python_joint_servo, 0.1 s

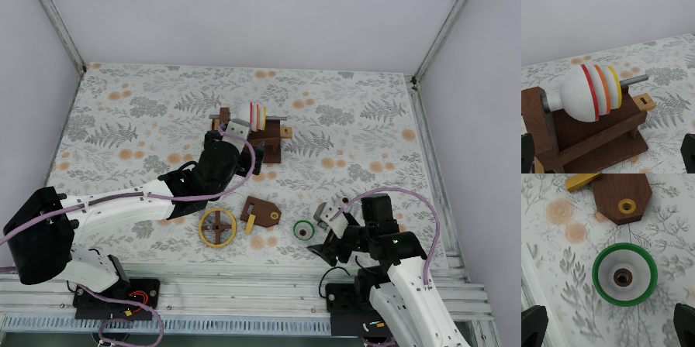R joints 11 30 20 -49 -33 -41, 135 -183 85, 32 62 -72, 88 -47 -2, 79. L joints -55 82 51 9 -33 -12, 320 9 226, 89 -33 -32, -35 -94 0, 91. Camera -188 -18 956, 49 -2 -87, 1 -100 3
right.servo_j([0.200, 0.532, 0.355, -0.848, -0.571, -0.711])
right.gripper.move(0.079)
left.servo_j([-0.968, 1.432, 0.894, 0.157, -0.573, -0.211])
left.gripper.move(0.091)

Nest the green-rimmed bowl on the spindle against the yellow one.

right.servo_j([0.325, 0.604, 0.277, -0.600, -0.481, -0.551])
right.gripper.move(0.080)
